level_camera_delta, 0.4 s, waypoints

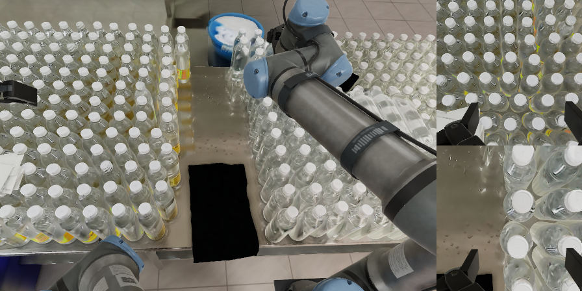R 209 600 609, -1 97 23, 100 0 7, 88. L -382 421 360, -4 86 51, 100 1 6, 87. Camera 864, 6 84 54, 100 -7 0

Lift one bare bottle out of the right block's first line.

R499518499500500500458
